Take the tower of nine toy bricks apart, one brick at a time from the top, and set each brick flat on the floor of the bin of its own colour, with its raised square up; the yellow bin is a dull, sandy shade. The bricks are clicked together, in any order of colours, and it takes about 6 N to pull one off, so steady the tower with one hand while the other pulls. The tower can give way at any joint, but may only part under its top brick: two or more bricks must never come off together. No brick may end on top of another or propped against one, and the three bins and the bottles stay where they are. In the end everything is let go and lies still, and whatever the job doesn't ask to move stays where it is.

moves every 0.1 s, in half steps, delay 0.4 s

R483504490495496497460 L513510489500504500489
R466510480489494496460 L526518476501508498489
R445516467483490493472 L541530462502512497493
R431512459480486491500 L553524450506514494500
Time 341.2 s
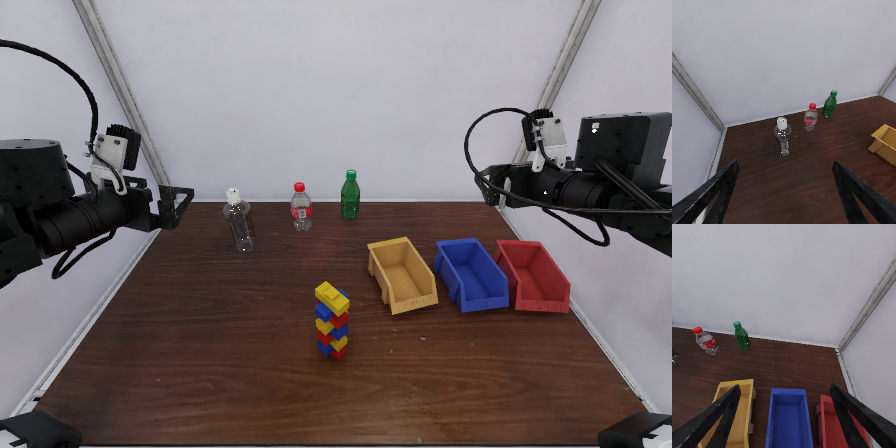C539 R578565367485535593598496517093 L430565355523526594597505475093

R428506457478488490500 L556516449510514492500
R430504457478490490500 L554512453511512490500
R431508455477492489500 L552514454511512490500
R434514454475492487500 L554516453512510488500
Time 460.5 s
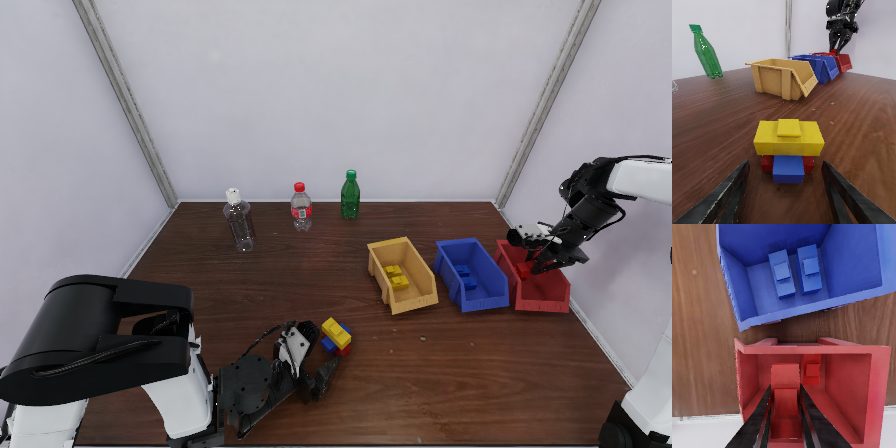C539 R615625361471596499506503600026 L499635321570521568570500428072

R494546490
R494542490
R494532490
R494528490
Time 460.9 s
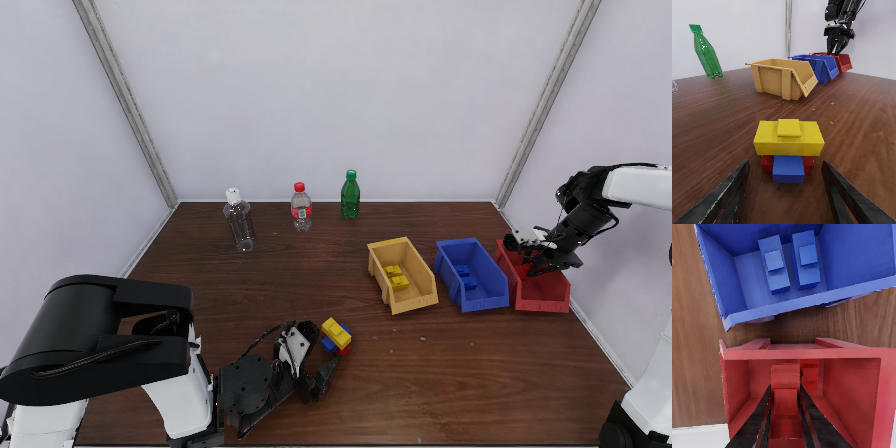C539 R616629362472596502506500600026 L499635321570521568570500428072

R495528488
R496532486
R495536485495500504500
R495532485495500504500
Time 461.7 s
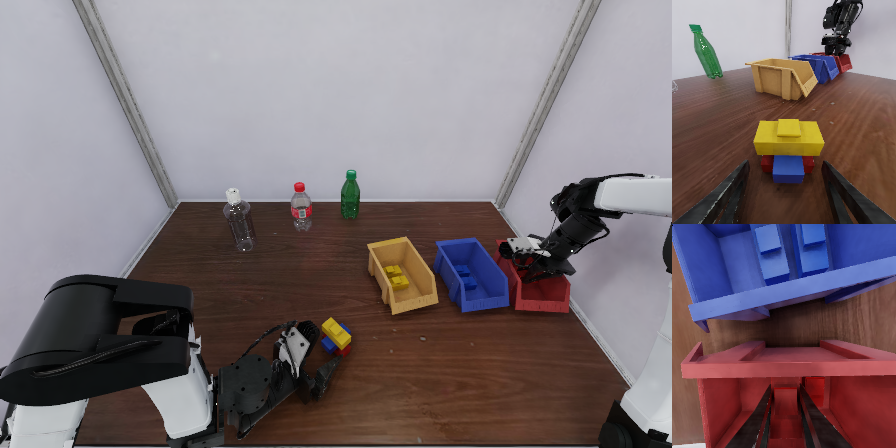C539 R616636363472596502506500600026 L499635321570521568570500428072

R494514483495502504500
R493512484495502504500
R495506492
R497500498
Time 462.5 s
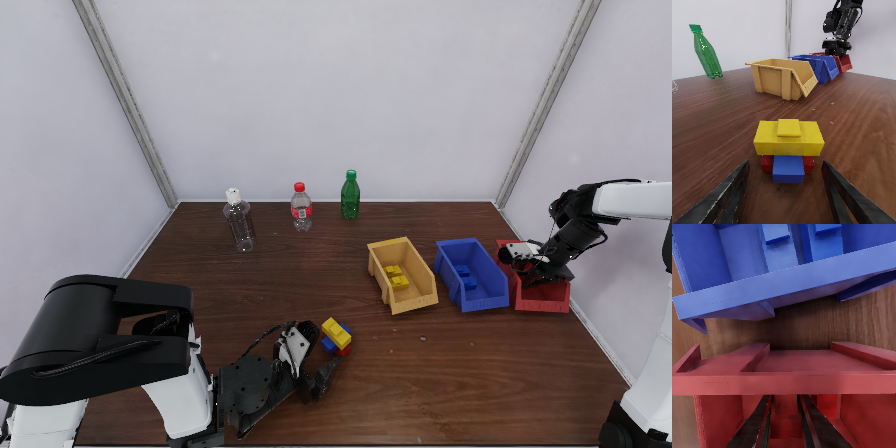C539 R616638361471596501506501600026 L499635321570521568570500428072

hold
R497500501500500500514
R497498501500500500505
R499488506503500499500
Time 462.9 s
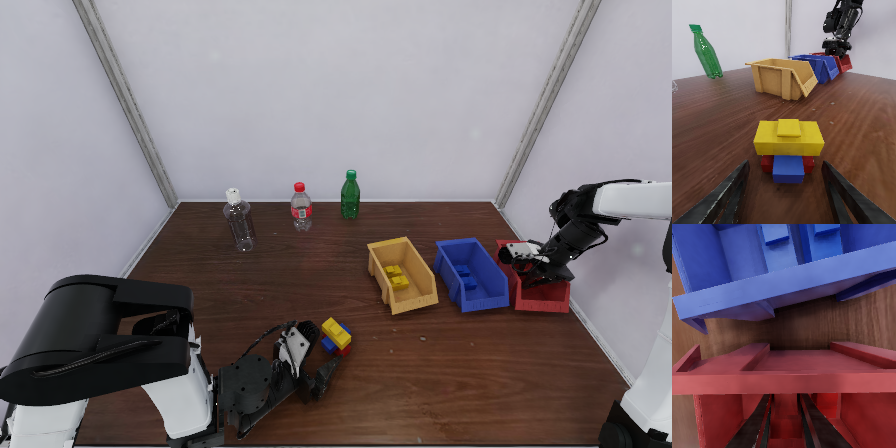C539 R616638361471596501507501600026 L499635321570521568570500428072

R502478513508500498494
R503454515515500497500
R504430521522500494500
R503398511522500494500
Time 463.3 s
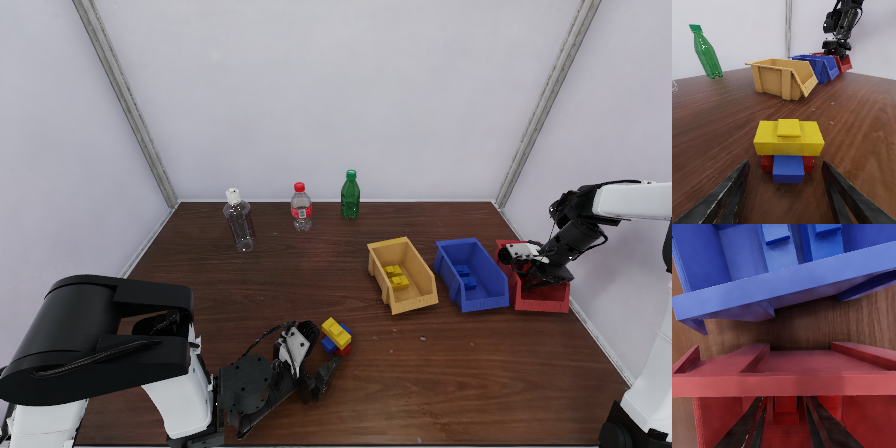C539 R616639361471596501507501600033 L499635321570521568570500428072

R500372500519500495500
R491372488514500496500
R484380484510502499500
R468404476506506501500
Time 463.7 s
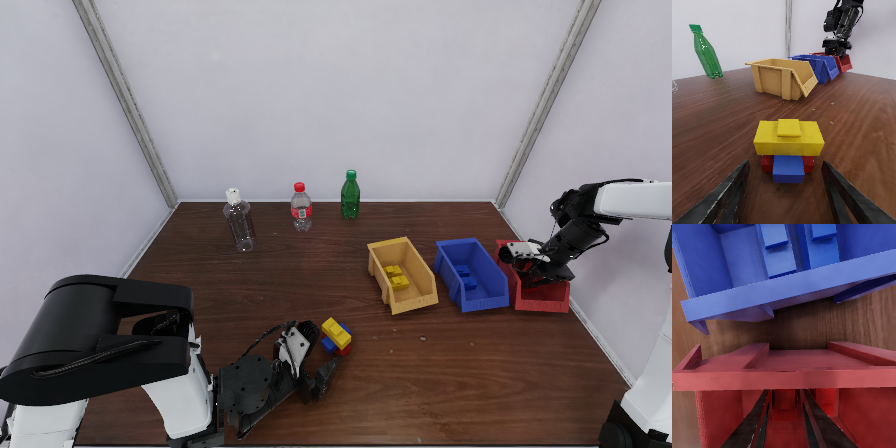C539 R616636362471596503507498600030 L499635321570521568570500428072

R455420474504510505500
R432438474505512508500
R414454472505516508500
R405470467503518511500
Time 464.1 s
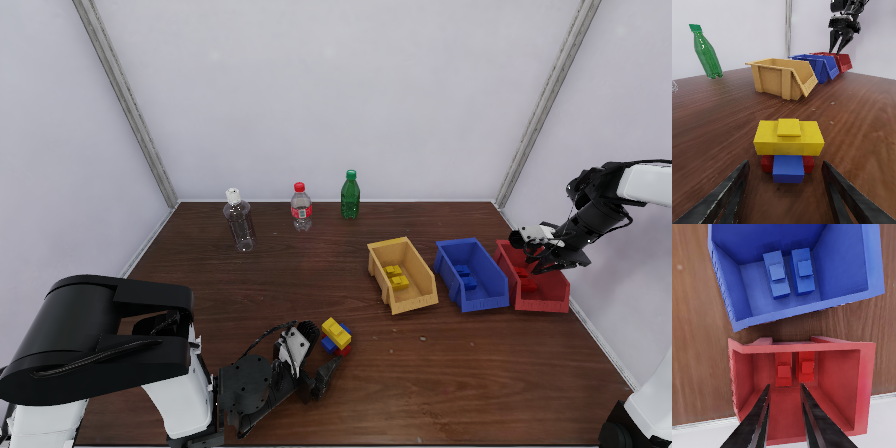C539 R615622360472596509507493599030 L499636321570521568570500428072

R405476472506522510500
R408478483510524511500
R410478487512526512500
R409476493512526512500
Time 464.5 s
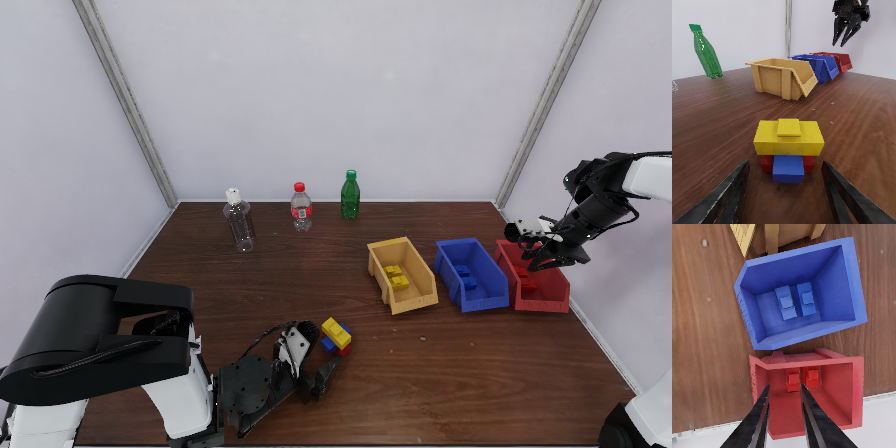C539 R605616355470595510511494599030 L499636321570521568570500428072

R410476495512526512500
R410478495512526512500
R408478494512528514500
R411478494512528514500
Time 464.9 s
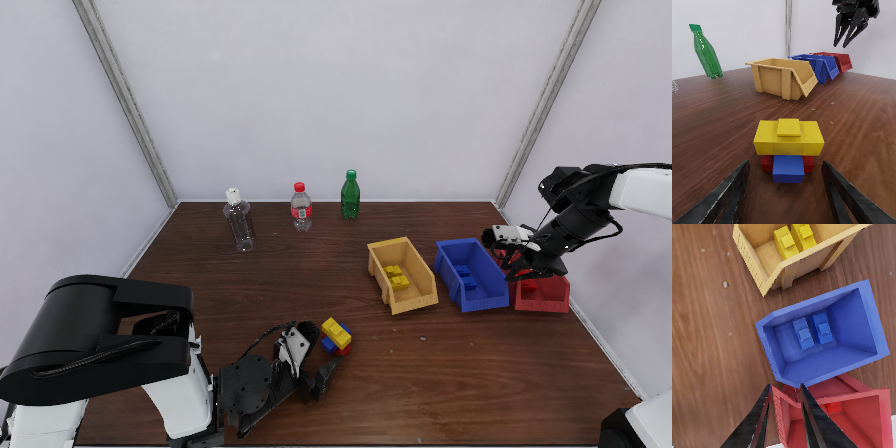C539 R590616348467594511519495598030 L499636321570521568570500428072

R411474497513528513500
R411474501513530513500
R413476502514530511500
R415478503516532512500
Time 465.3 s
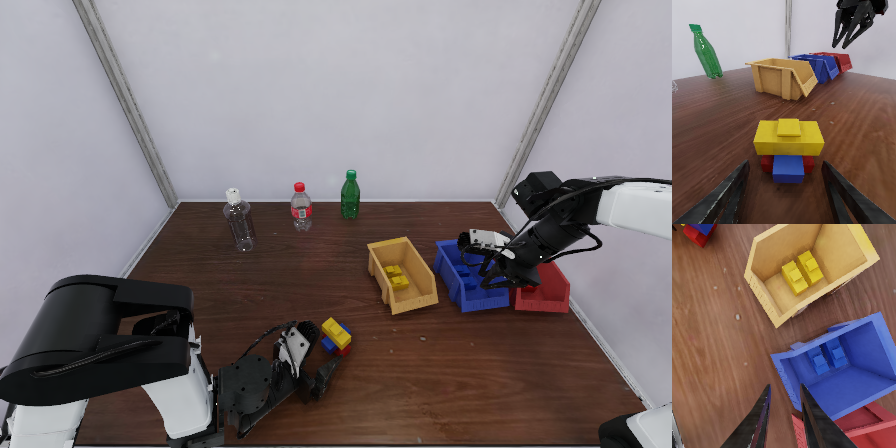C539 R576616344463592514527496596030 L499636321570521568570500428072

R415478503516532512500
R414474505518532513500
R412470508518532513500
R412470508517534515500
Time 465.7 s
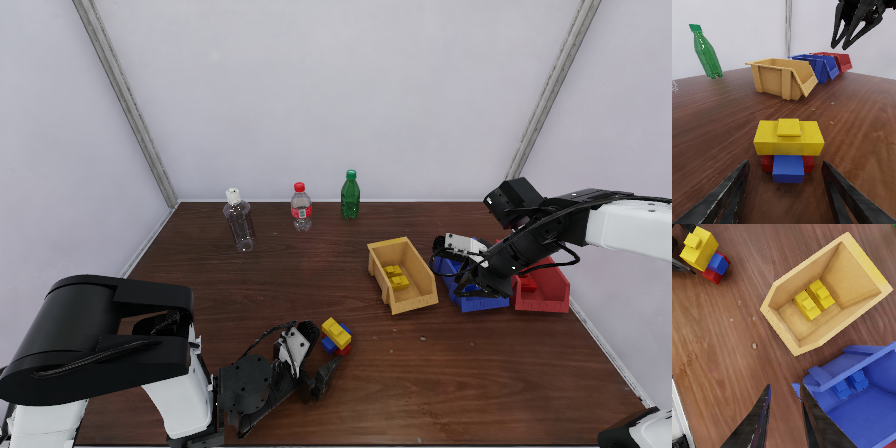C539 R561616339460590517535498594030 L499636321570521568570500428072

R412470508519534516500
R412472508516534516500
R409476509516534516500
R408480511514534515500
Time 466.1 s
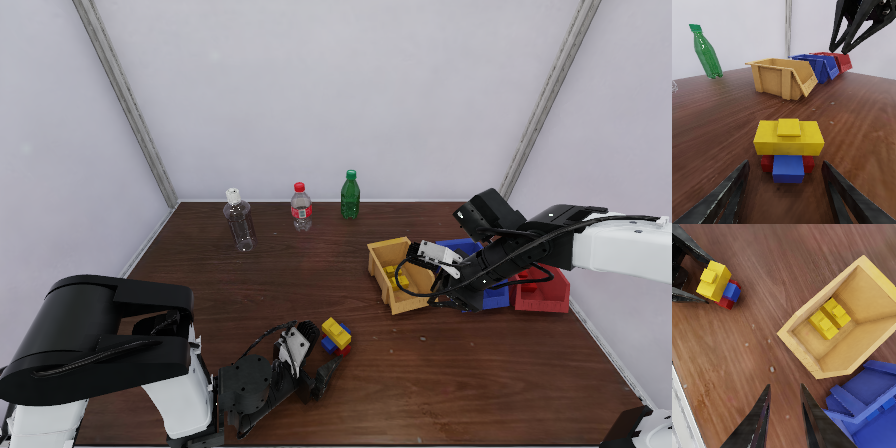C539 R547616334459589521543498590030 L499636321570521568570500428072

R402480512516534516500
R400470515517534519500
R394458519519534523500
R395456521521532524500
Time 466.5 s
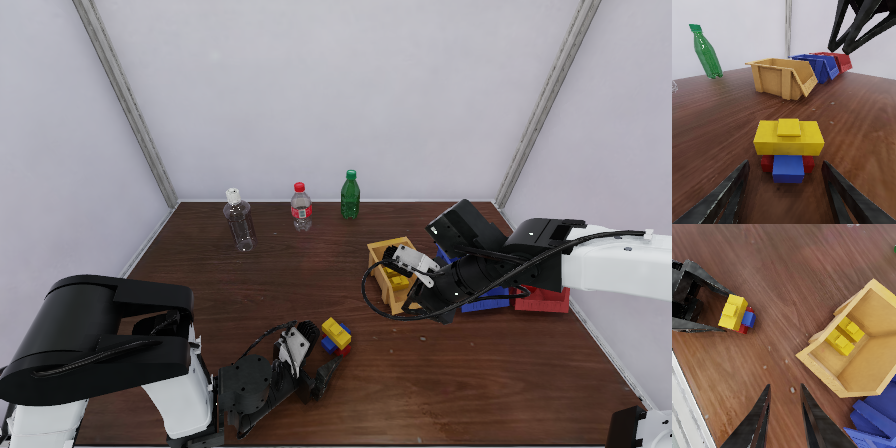C539 R534616329457586526551499586030 L499636321570521568570500428072

R399462522521530524500
R425464525518526520500
R435466527518524520500
R439464529518522520500
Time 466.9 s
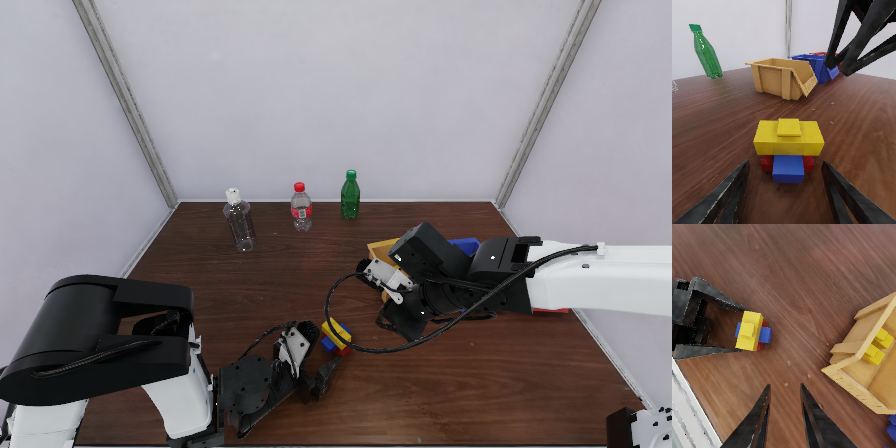C539 R522619325459586530559500581030 L499636321570521568570500428072

R436466525518518520500
R436470522518514517500
R442470524518514517500
R446466524518512517500
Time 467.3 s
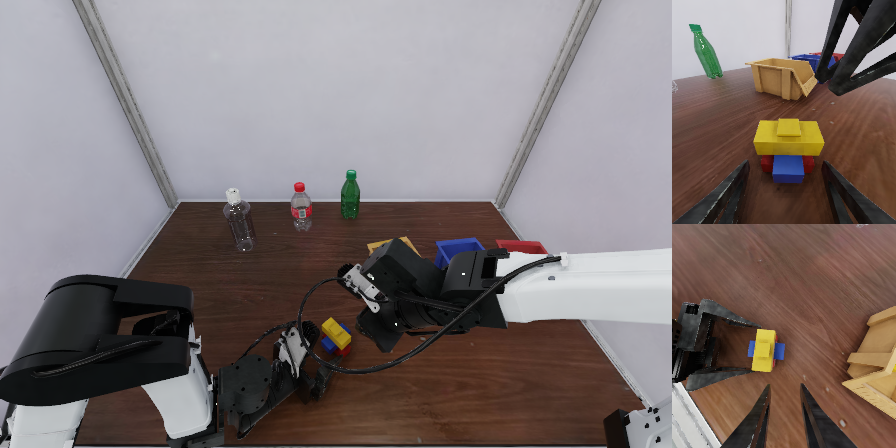C539 R514621323459584535565500576030 L499636321570521568570500428072

R450464526518512517500
R453464525516512516500
R453464525516512516500
R452464523516510516500
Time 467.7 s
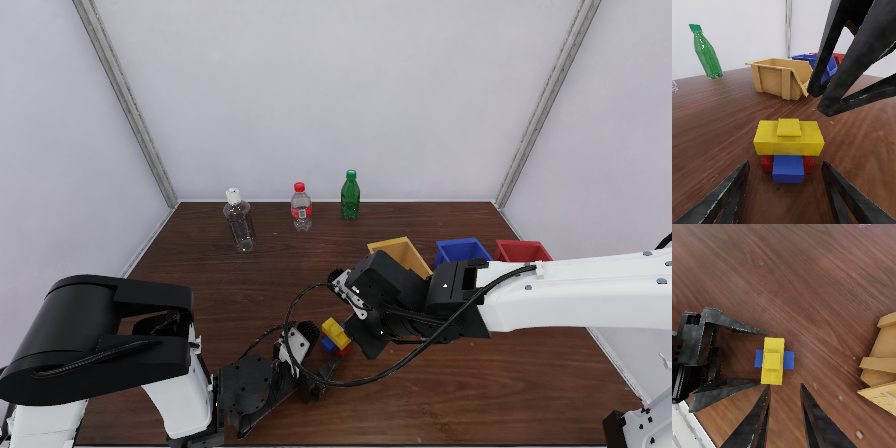C539 R509624322459584537568500574030 L499636321570521568570500428072

R456462523516510516500
R461460523516508516500
R464456525516508516500
R466456526516508516500
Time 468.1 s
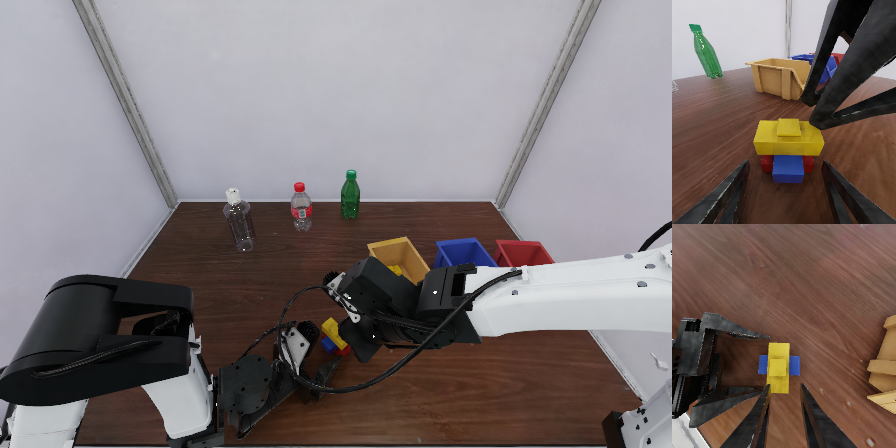C539 R507625322459583538569501572030 L499636321570521568570500428072

R467456525515506514500
R467458525515506514500
R472462520513506513500
R482474515509504508500
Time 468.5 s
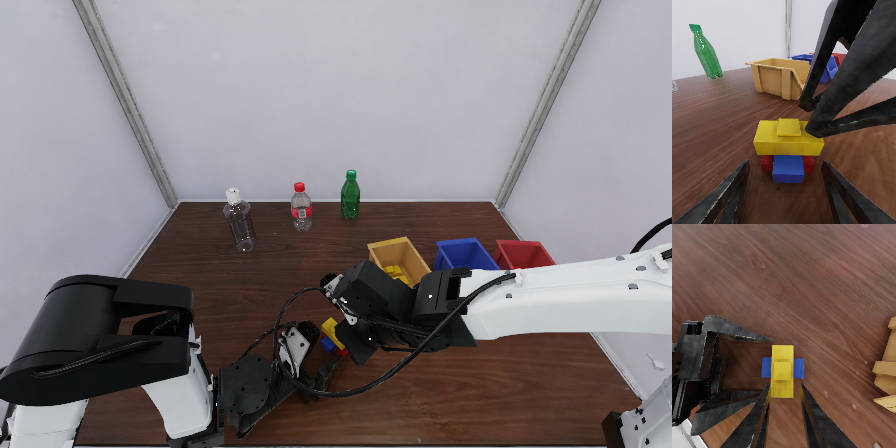C539 R506626322459582539570501571030 L499636321570521568570500428072

R493490508505502503500
R500498504
hold
hold
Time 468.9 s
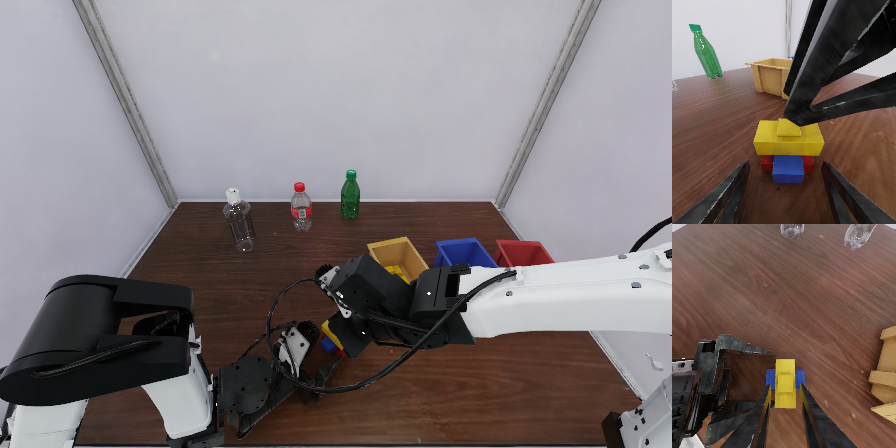C539 R502621324455578544571501570030 L499636321570521568570500428072

R503504499
R503504499
R501504498
R503504499
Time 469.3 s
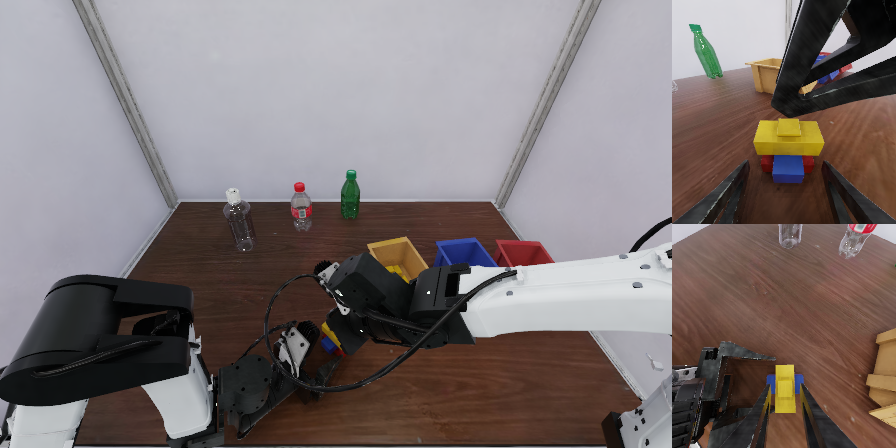C539 R501620325455576546572501569030 L499636321570521568570500428072

R503502499
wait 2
R501514498498500499510 L500500500500500500460
R501524498498500499510 L502500501500500500460
R501536498498500499507 L502500501500500500460
R501542498 L500500500500500500467
R505540496 L500500500500500500473
R506538497 L502500501500500500475
R506534497 L500500500500500500475
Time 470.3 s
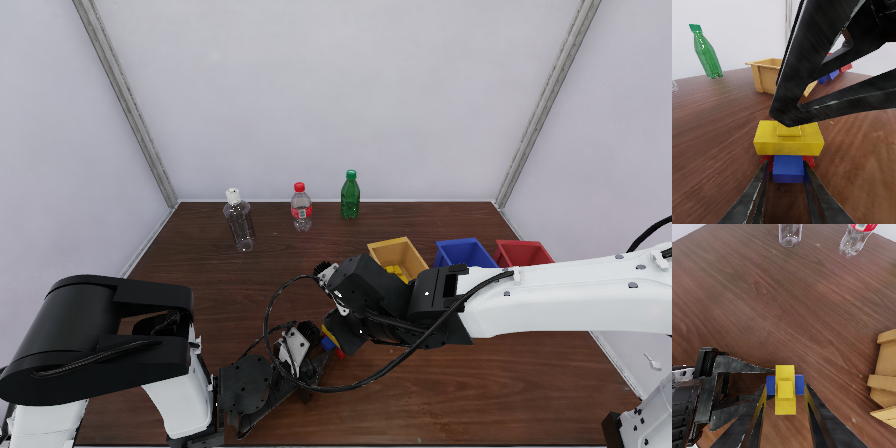C539 R501621325455577546572501569040 L499636321570521568569500428030

R505532499 L500500500500500500475
R506534497
R506534497
R508532495
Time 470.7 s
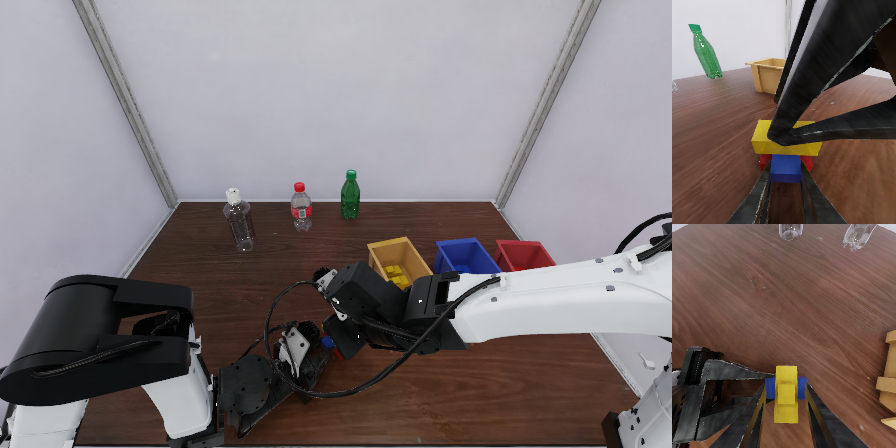C539 R500625325455577546572501569040 L499636321570521568569500428025

R506526497
R508522495
R508518495
R510518494
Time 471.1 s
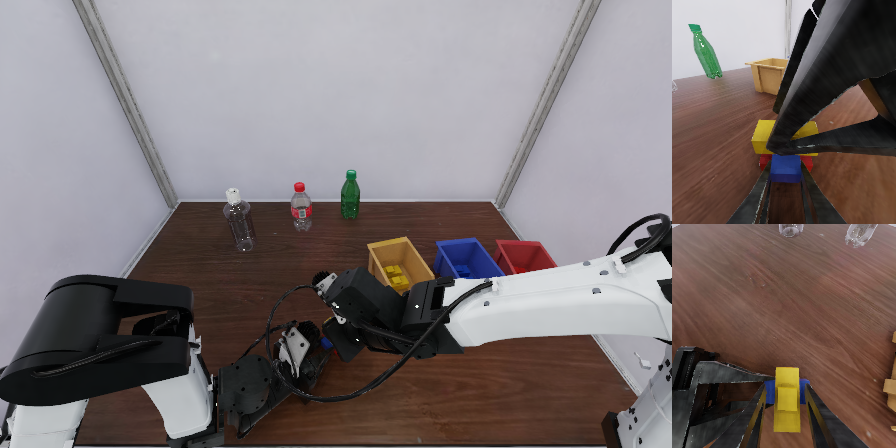C539 R500627325455576546572501569040 L499636321570521568569500428025

R510518494
R512518495
R510516494
R504508498
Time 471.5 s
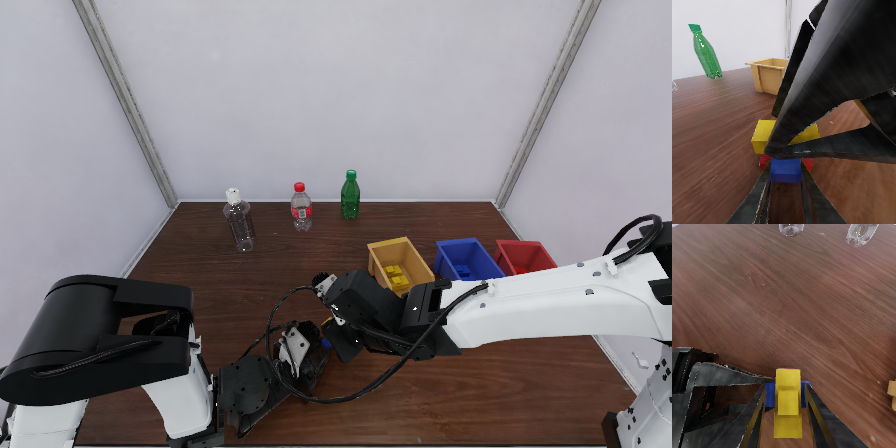C539 R500628326454576546572501569040 L499636321570521568569500428025

hold
hold
hold
R500498500500500500460
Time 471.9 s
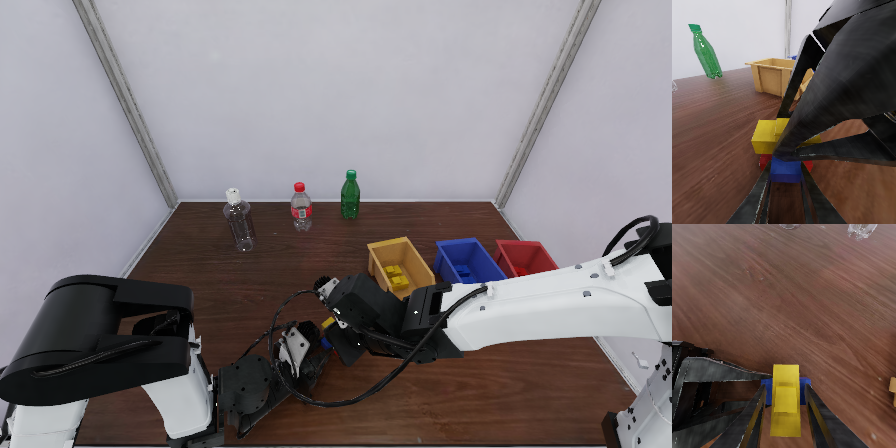C539 R501630325456577546572500569040 L499636321570521568569500428025

R500498500500500500460
R500498500500500500476
R500498500500500500476
R500490500500500500476
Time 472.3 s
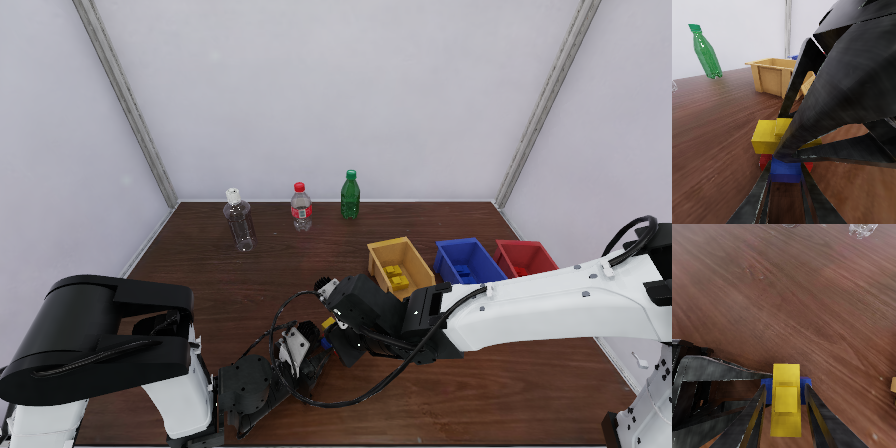C539 R501631325455577546572500569033 L499636321570521568569500428025

R500482500
R500472500
R500460500
R500446500
R500432500
R497434501
R496438502 L498504503
R496442502503500506490 L498506503
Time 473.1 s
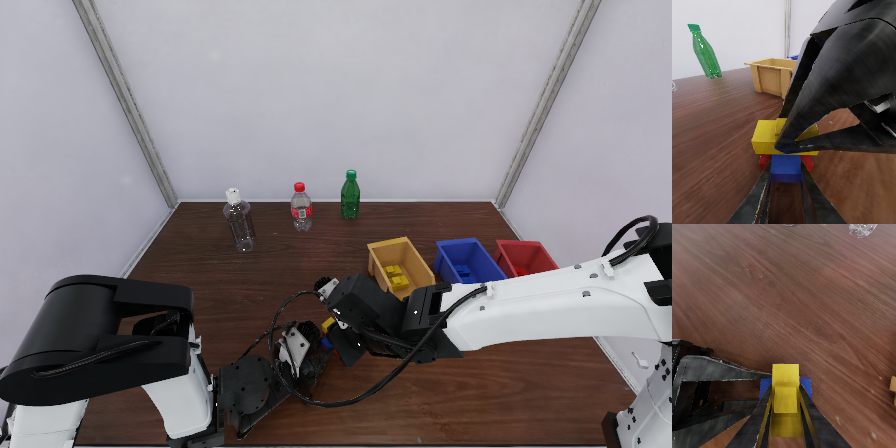C539 R501630325456578545572500570025 L500636321571521567569499428025

R496444502505500508490 L496508502
R496444502505500508490 L496508502
R496444502504500509490 L496508502
R495446504504502509490 L496508502
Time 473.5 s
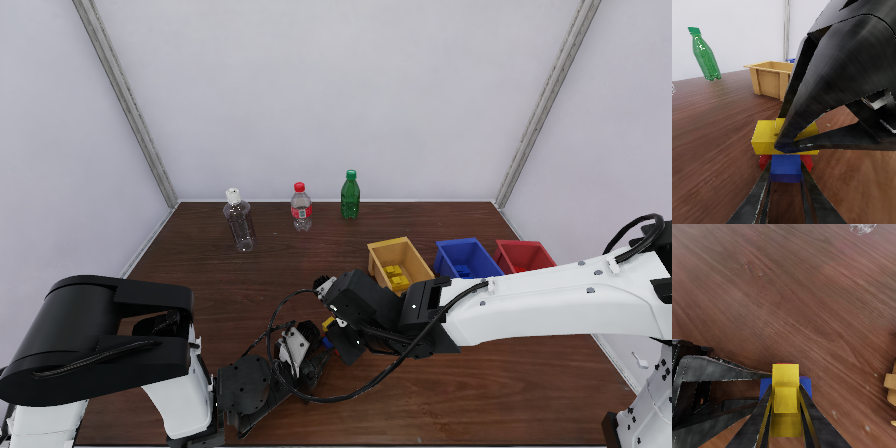C539 R502629324458579544572499570025 L500635321571519567569499427025

R490450506506500510490 L492512502499498506490
R485460505506500510490 L489520503497498510490
R484468507506500510490 L487524502497498512490
R484474507504500509490 L487530502496498514490
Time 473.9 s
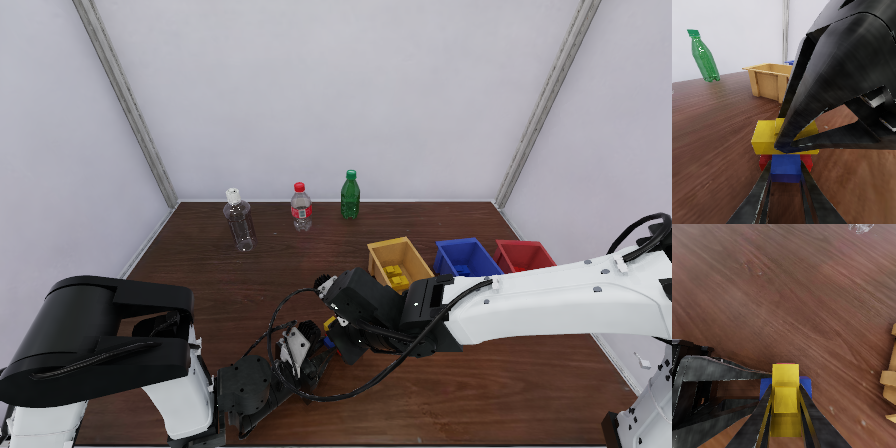C539 R503628324459580544572499569025 L501633320572518567568498427025

R484478507504500509490 L487532502496498514490
R484478507504500509490 L487532502496498514490
R484480507504500509490 L487532502496498514490
R484480507504500509490 L487532502496498514490
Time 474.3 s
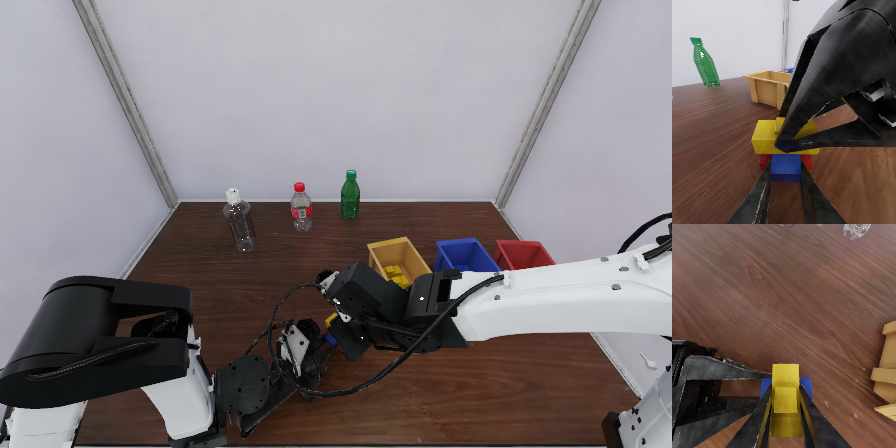C539 R503625324459580544572499569025 L502631320573514567568496427025

R484480507504500509490 L487532502496498514490
R487482506505500508490 L487532502496498514490
R499506502
R524566491492500482490 L504494500
R533598487488500470490 L503494499
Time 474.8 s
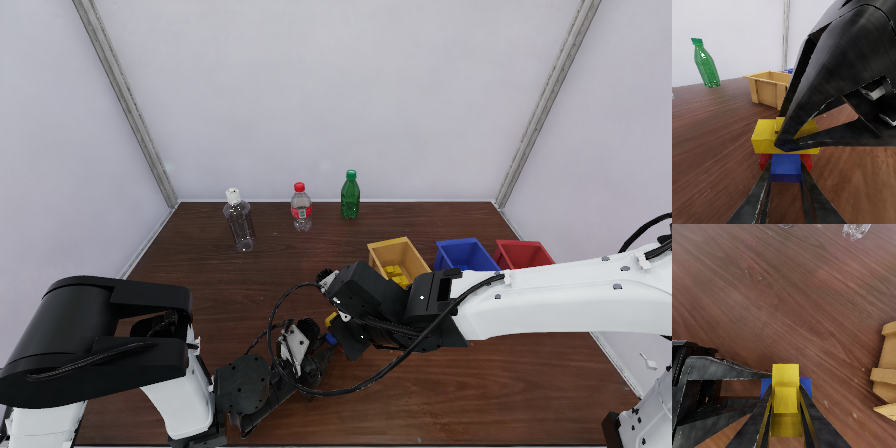C539 R502623325458579545572500569025 L501633321572518567569498427025

R533598487488500470490 L503494499
R533588487488500472490 L503496499
R527560490493500480490 L503496499
R515522495498500492490 L503496499
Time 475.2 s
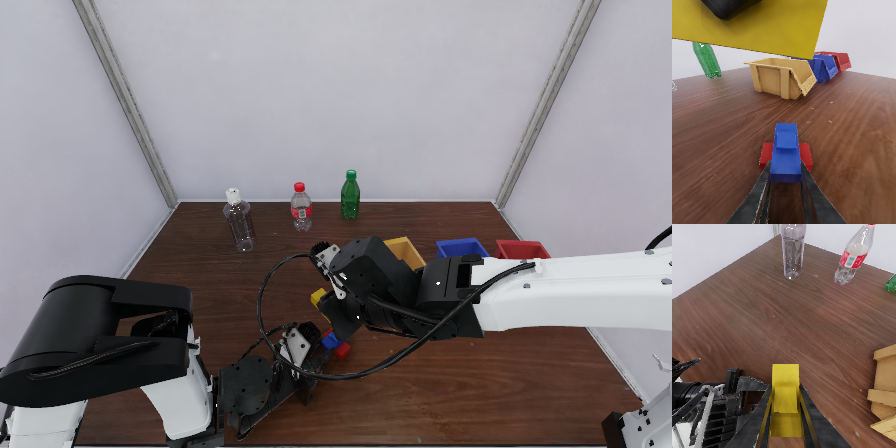C539 R497610327446568549572506569025 L500636321571521568569500428025

R502496501 L503496499
R496490502 L503496499
R497490501 L503496499
R512484507502496501490 L503496499501500498540
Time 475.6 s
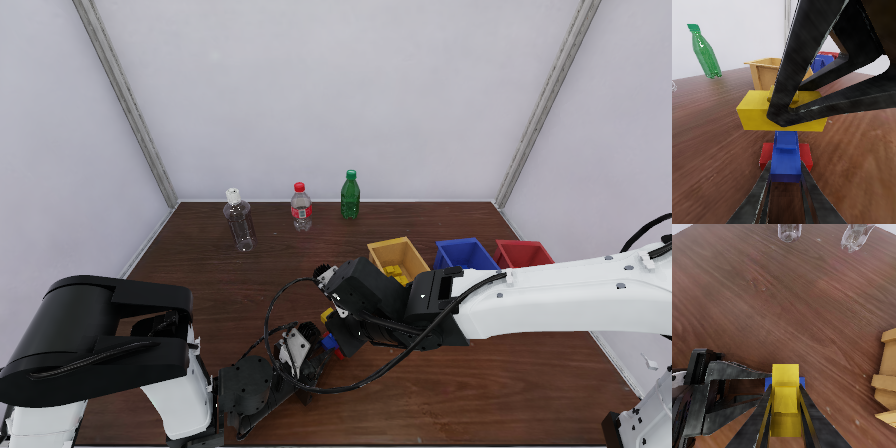C539 R501623325456578545572501569025 L500636321571521568569500428025

R529476515501490498490 L503496499501500498540
R550464522499482497490 L503496499501500498540
R564448529499478497490 L509474501502502489510
R568438531498472499490 L510474499502502489506
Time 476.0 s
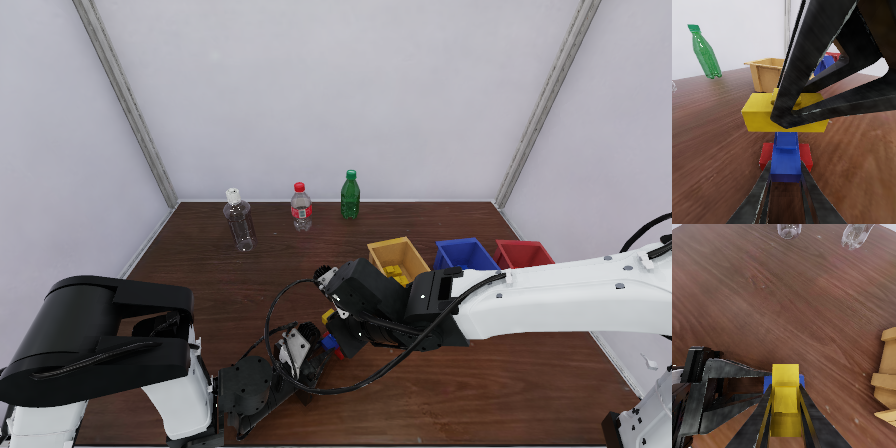C539 R501623325457578545572500569025 L500636321571521568569500428027

R566442523498468496490 L511476497502504489500
R563458519494458490490 L512480500500504493500
R564470517492450486490 L515484502499504495500
R554472518493444484490 L517488507497504498500
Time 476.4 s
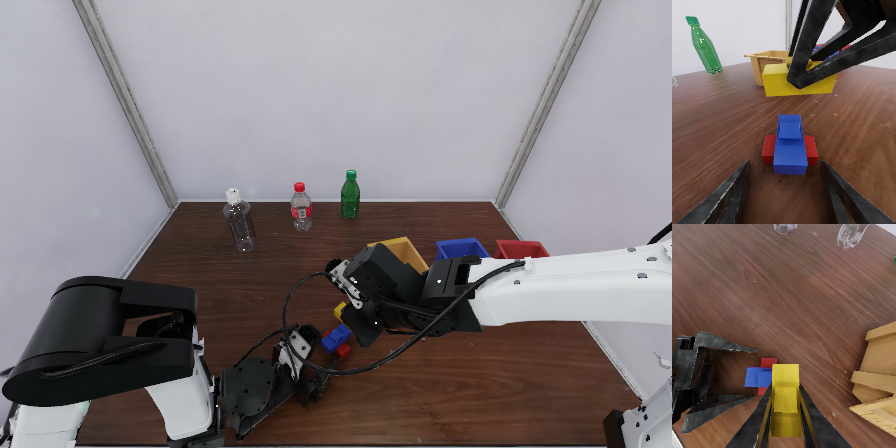C539 R509621329457579543568498573025 L499639321569524568570502429070

R542462520494440487490 L518490508494502499500
R526454520496436491490 L519494511493502500500
R522466518494434490490 L519496511492502502500
R521488515490434485490 L519498511492502502500
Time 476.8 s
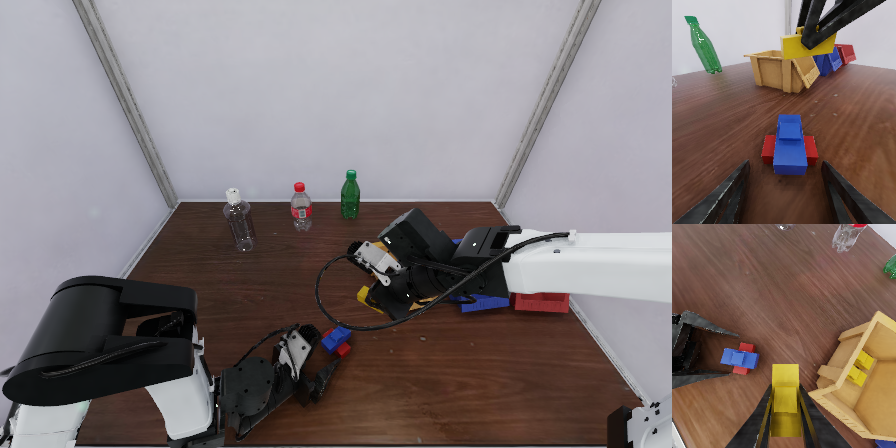C539 R521617335457583535557495582025 L499639321569525568570502428071

R523500511487436483490 L517500510491502504500
R523500511487436483490 L515500506492502502500
R528496512489436484490 L511498504495502501500
R529496510488440486490 L508496502
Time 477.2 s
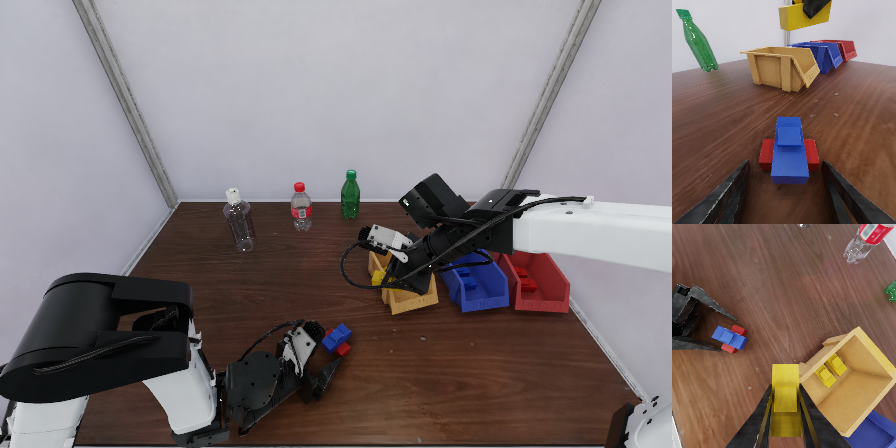C539 R527611342456586524535492593025 L500639322569528566569502427071

R531498507487446487490 L508496502
R527500497486454492490 L508494502
R525500494487462495490 L508496502
R521500492488470497490 L505494503
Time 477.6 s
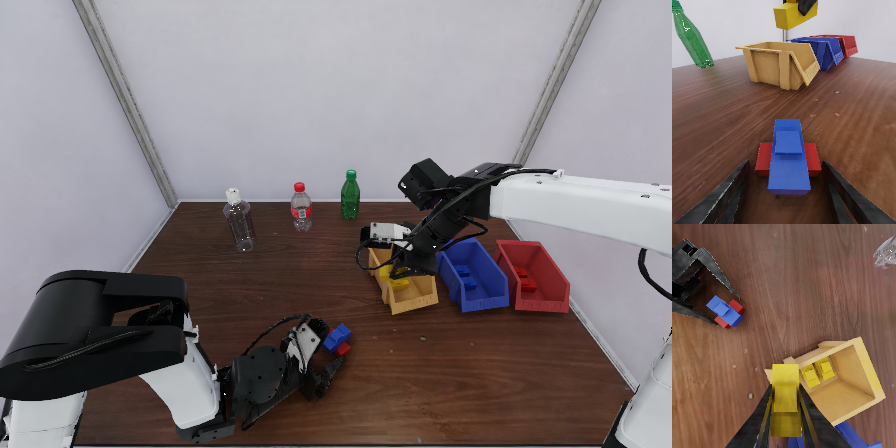C539 R531612348461592510508492599025 L501640323570530565568501427071

R516498496489476498490 L503494502
R514498496490482501490 L502494501
R511498497490486501490 L502494501
R510498499490486501490 L502492501
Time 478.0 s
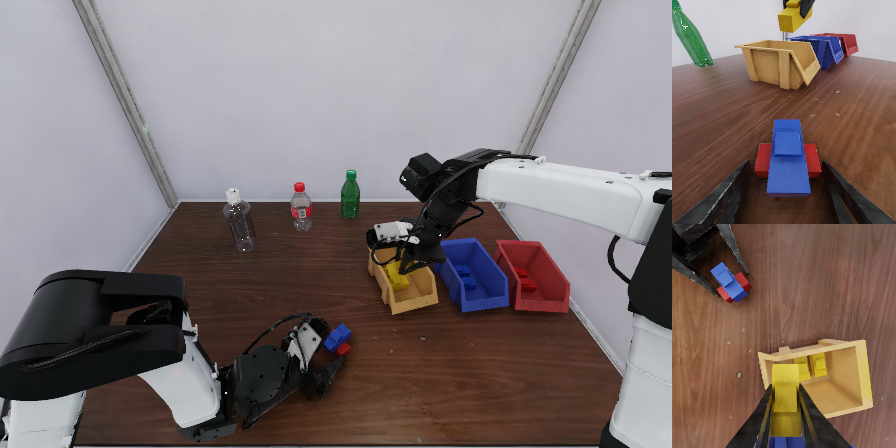C539 R536613351467594501487495599025 L502640323569531565568501427071

R511496502492488502490 L502492501
R510498503491488504490 L502494501
R506496497491492504490 L502492501
R500494496491496504490 L502492501
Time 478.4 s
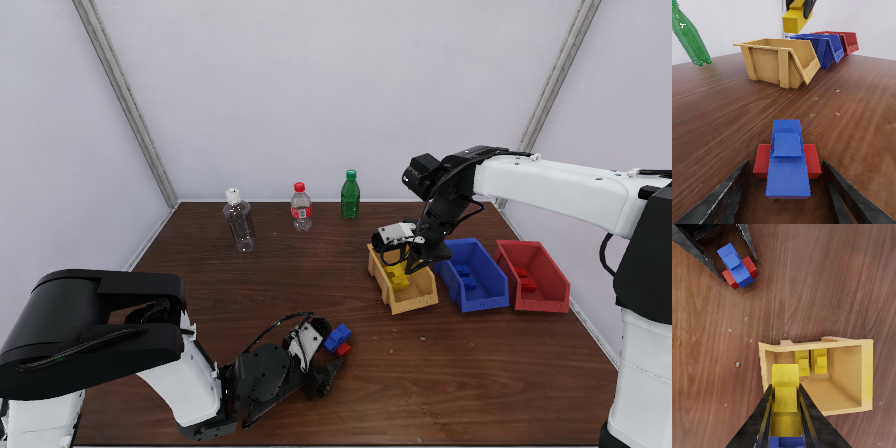C539 R539614351470595497478497598025 L502640323569532564568501427071

R495492492492498505490 L502494501
R495492492492500505490 L502494501
R495492492492500505490 L502494501
R495492492492500505490 L503494499
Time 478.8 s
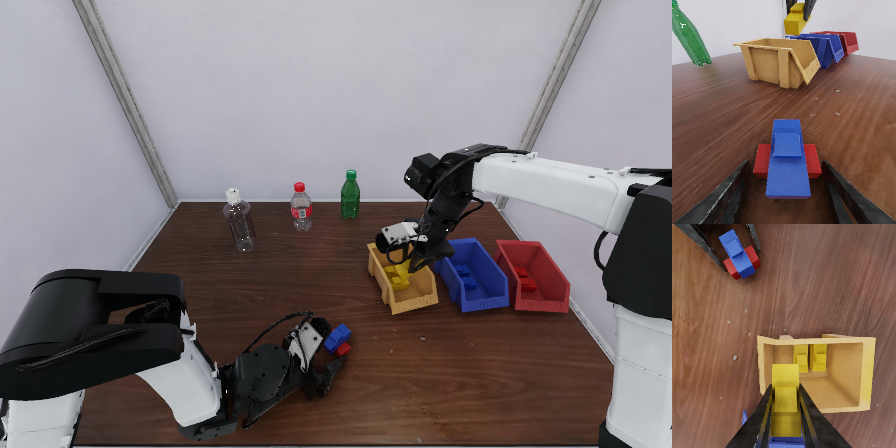C539 R541615353472596495474497596025 L502640323569532564568501427071

R494492494492500505490 L503494499
R496496495492500505490 L503494499
R498498496495500504490 L503494499
L503494499
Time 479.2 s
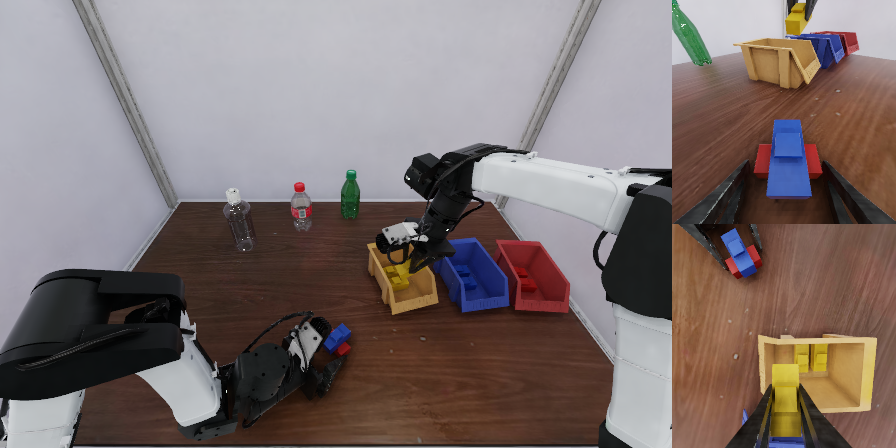C539 R541615353472596494473498596025 L502640323569532565568501427071

L503494499
L503496499
hold
hold
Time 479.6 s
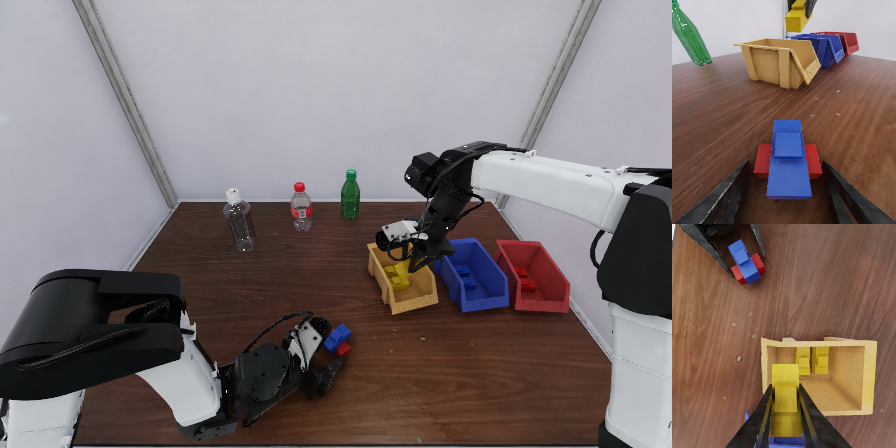C539 R540614352469595491473500596025 L502640323569532565568501427071

hold
hold
R501518498500500500509
R501536498
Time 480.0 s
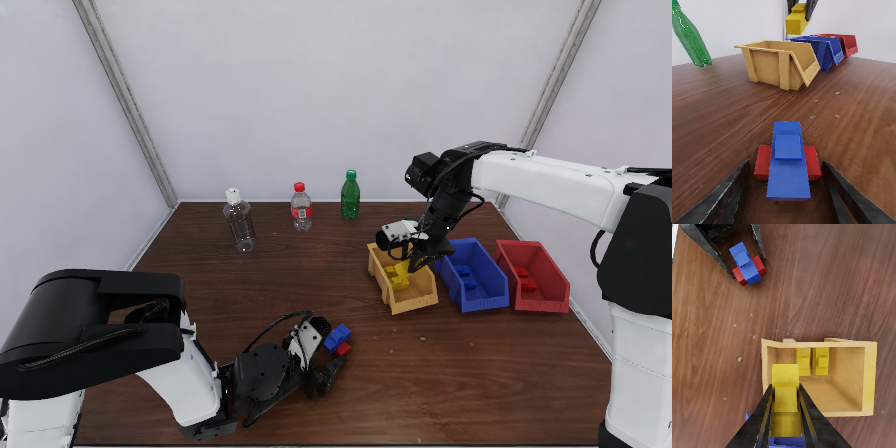C539 R540614352469595491473501596025 L502640323570531565568500427071

R501560498
R499574502
R495572509
R492566514507500504500
R491548516507500504500
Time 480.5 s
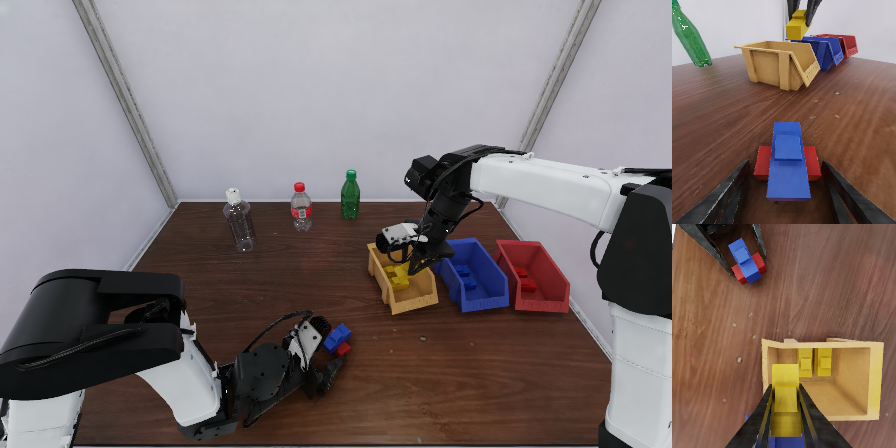C539 R541617351470595490473502596026 L502639323570531565568500427071

R493542512
R494536510
R496540507
R498544503
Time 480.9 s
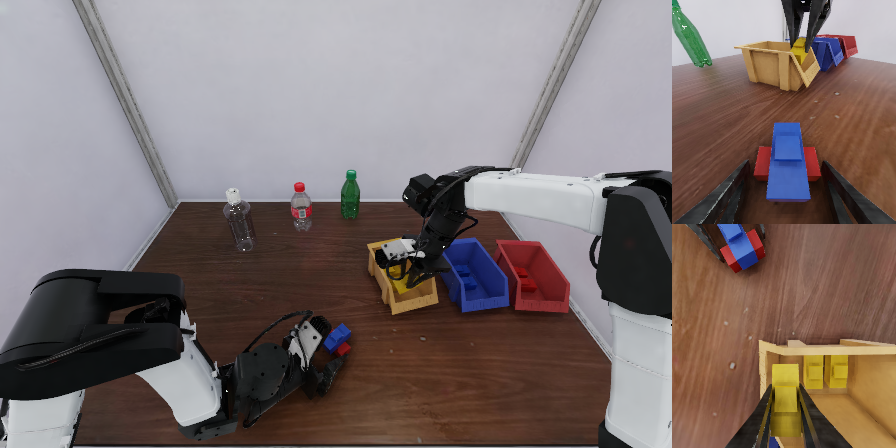C539 R541626351470595490473502596026 L502639323570531565568500427071

R499544502
R499534502
R499528502
R499528502
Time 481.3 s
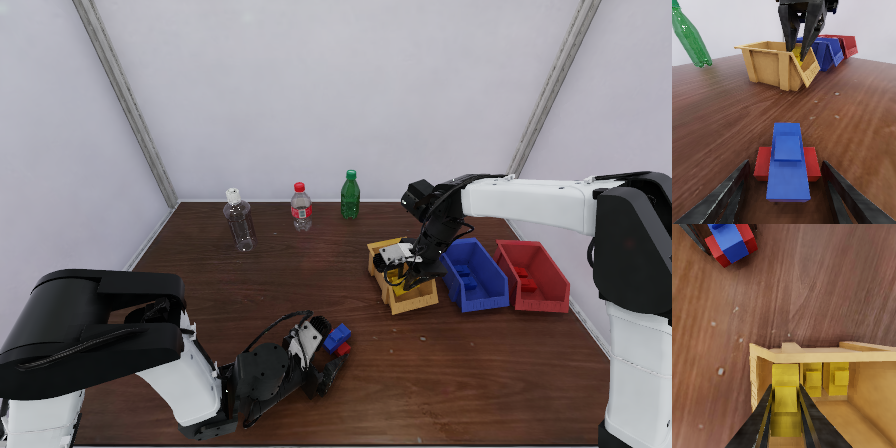C539 R540630352468595492473499596026 L502639323570531565568500427071

R503532499
R503536499
R503532499
R503524499
